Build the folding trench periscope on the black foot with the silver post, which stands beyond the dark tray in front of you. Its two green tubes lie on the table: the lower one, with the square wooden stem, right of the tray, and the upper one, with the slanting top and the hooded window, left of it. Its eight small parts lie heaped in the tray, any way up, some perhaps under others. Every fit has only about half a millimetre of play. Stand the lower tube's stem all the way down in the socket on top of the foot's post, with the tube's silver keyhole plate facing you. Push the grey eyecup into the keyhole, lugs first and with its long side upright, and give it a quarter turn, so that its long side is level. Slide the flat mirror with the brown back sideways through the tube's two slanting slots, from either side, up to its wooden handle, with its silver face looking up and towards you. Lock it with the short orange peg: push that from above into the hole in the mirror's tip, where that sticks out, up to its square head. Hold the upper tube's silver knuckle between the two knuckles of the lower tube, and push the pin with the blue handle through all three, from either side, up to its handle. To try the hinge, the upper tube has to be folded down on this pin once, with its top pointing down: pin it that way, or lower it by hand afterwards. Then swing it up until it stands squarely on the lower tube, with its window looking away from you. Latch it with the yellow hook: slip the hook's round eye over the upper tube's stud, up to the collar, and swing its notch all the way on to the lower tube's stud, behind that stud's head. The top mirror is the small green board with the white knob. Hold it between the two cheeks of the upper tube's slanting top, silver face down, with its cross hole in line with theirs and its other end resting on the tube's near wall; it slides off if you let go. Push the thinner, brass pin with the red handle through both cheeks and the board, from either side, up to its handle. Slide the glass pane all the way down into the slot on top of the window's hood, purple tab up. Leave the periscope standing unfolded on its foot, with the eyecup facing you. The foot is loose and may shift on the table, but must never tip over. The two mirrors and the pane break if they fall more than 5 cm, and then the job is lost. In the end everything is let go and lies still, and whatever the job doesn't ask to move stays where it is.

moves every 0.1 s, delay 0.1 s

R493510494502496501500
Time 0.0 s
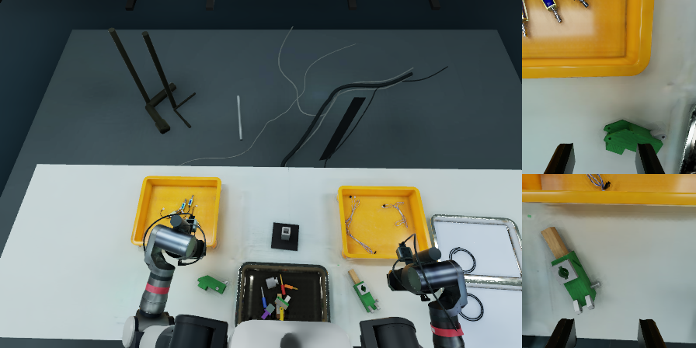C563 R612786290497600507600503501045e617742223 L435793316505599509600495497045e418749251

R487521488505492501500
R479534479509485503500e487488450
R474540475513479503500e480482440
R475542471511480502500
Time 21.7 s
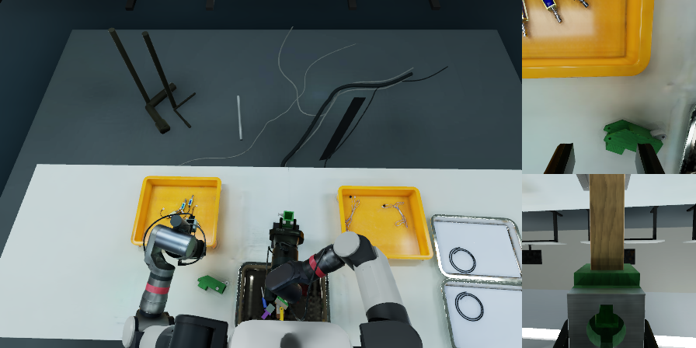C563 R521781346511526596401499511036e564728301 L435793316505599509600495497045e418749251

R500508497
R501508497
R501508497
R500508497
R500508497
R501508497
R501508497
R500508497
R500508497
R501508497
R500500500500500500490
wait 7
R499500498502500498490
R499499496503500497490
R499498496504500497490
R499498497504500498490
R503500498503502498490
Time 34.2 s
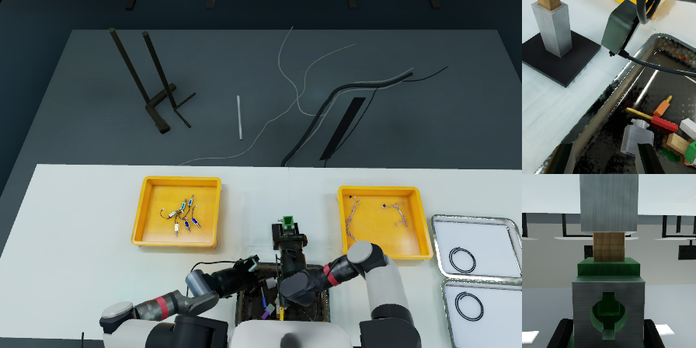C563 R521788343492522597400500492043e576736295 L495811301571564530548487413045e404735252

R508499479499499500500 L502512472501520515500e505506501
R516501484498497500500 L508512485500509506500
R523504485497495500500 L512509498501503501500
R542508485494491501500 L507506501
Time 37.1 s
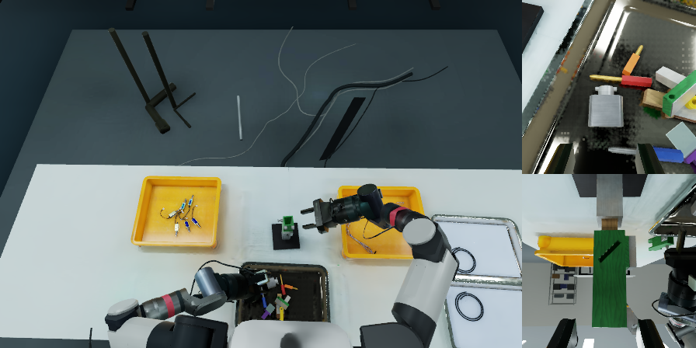C563 R531779343413550495505500400043e603703301 L498818292563576516528496404045e407739253

R488506498 L509510503
R486507499 L510511503
R484509499 L511512504
R485508499 L510511503
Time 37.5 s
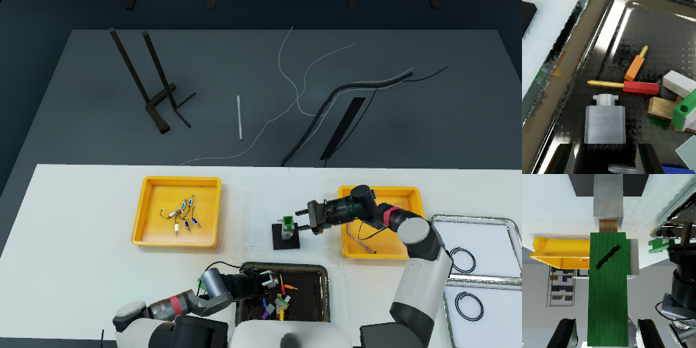C563 R526782342414551495506500400043e601704303 L501822293562577517529498404045e411743253

R487507498 L509510503
R490505499 L507507503
R493504499 L505505502
R496502501501500500460 L502502502501500500460
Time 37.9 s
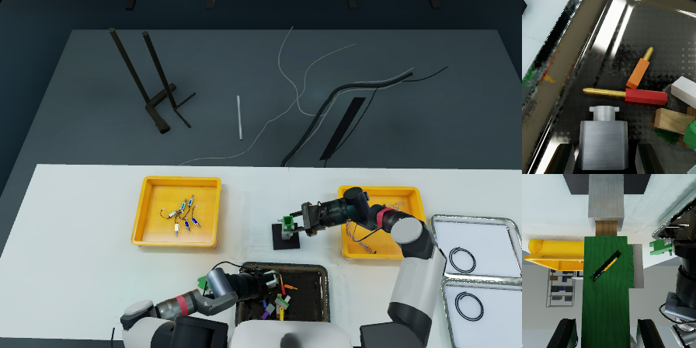C563 R522784342414551494506500400043e598707303 L504826294562577517529498404045e415746253

R498501500500500500460 L500501501501500500460
R499500500500500500465 L499500500500500500465
R499500500500500500465 L499500500500500500465
R499500500500500500465 L499501500500500500465
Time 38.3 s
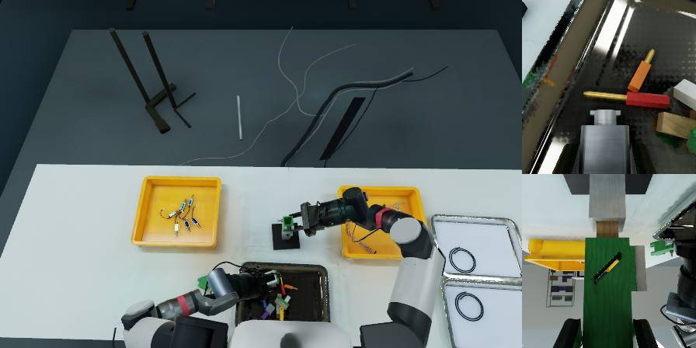C563 R521785342414551495506500400036e598707304 L505826294562576517529499404036e415747253

hold
hold
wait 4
L500484500
L500467500499499500490
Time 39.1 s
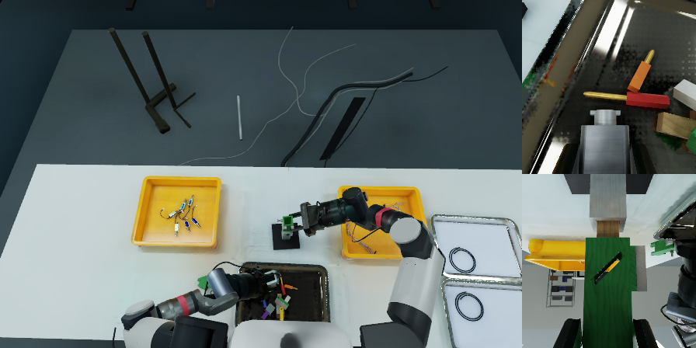C563 R521785342414551495506500400036e597707304 L504826294562577517528498404036e415746253

L513460508492487484490
L520466514484476471490
L517475520479470467490
L514482514483478474490e501501500
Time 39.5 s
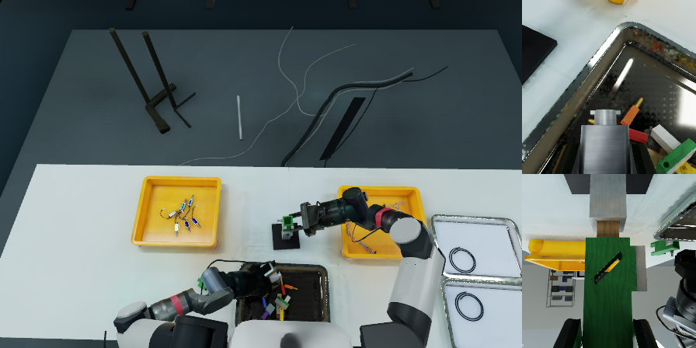C563 R521785342414551495506500400036e597707304 L510812298576561522546473415036e412744252

L509489514487483480490e506507493
L513486517483480476490
L509488517486482480490
L511483520482478474490e533526459
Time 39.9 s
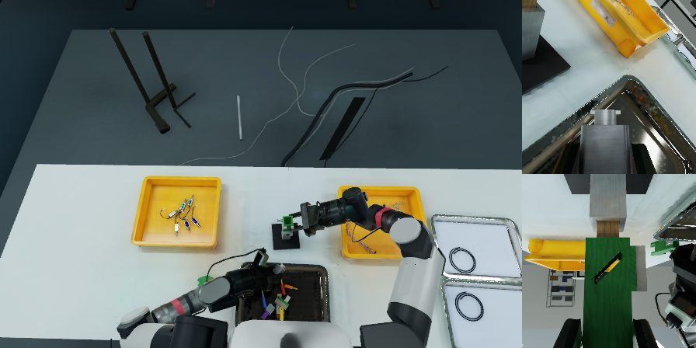C563 R521785342414551495506500400036e597707304 L514808303585542531552442437036e416748247

L515480524478474467490
L519478526476471462490
L517481523478473463490
L515482522480475464490
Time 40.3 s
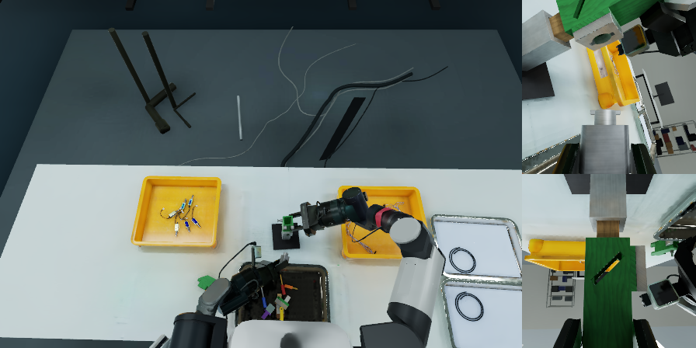C563 R521785342414551495506500400036e597707304 L520800312584515553531408478036e434758231

L510487525486482472490
L505491527491488481490e525507508
L500494526496494491490e505505517
L501496520500498497490
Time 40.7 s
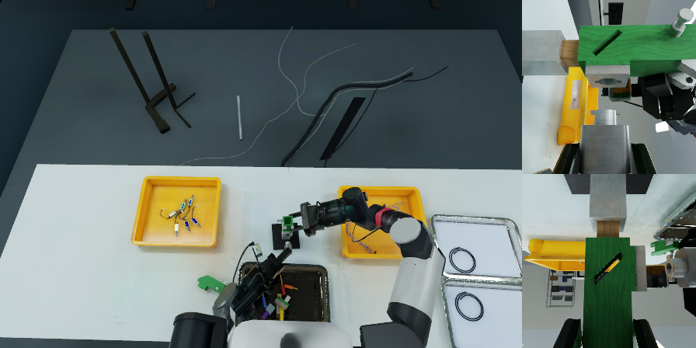C563 R521785342414551495506500400036e597707304 L523796321572500569500400500036e450762228

L500497511
L500497505
L501496502
L501496502
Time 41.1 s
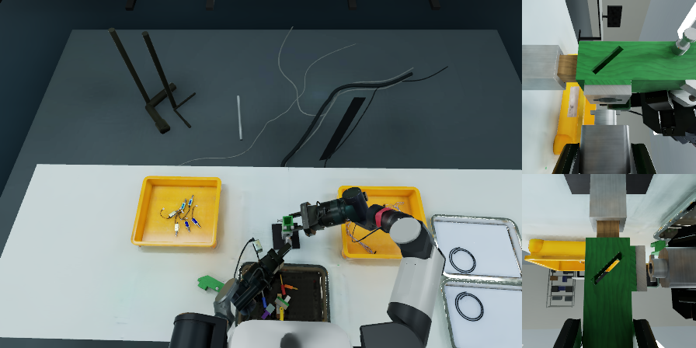C563 R521785342414551495506500400036e597707304 L523796325571499570499400500036e450763231

L501496502
L501496502
L501497502
L500498501
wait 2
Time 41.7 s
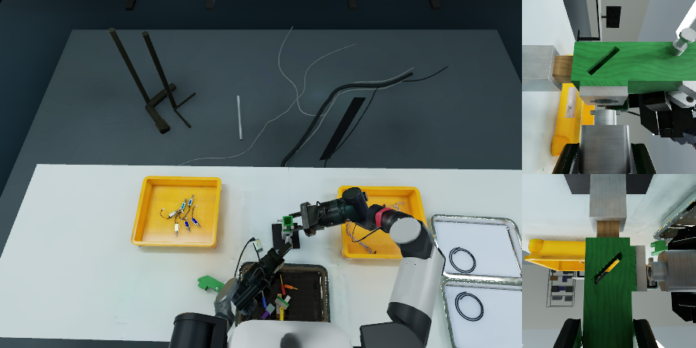C563 R521785342414551495506500400036e597707304 L523796325571499570499400499036e450763231

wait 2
L500501500499501500490
L500502500
L500501501
hold
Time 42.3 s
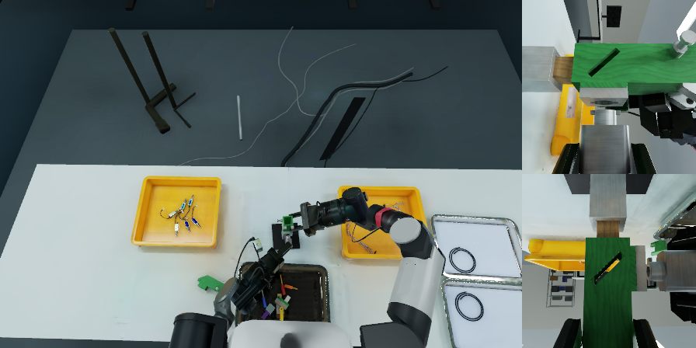C563 R521785342414551495506500400036e597707304 L523796325572499570498400500036e450763231

L500502501
L499502502e492500507
L499501503e492500508
L501502502
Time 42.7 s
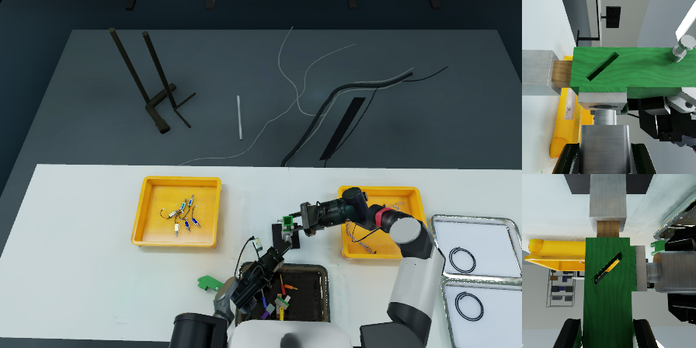C563 R521785342414551495506500400036e597707304 L523795326571499570498400500036e449763233

L501502502
L500502503
L500502503
L499502504
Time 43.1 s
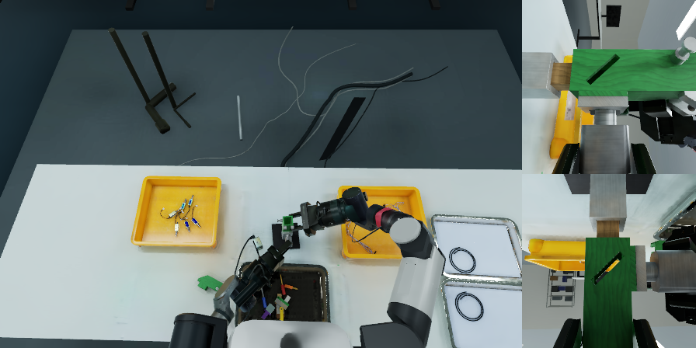C563 R521785342414551495506500400036e597707304 L523796327572499570498400500036e448763234

L499501504e495500507
L498501503e495500506
L498501503
L498501503
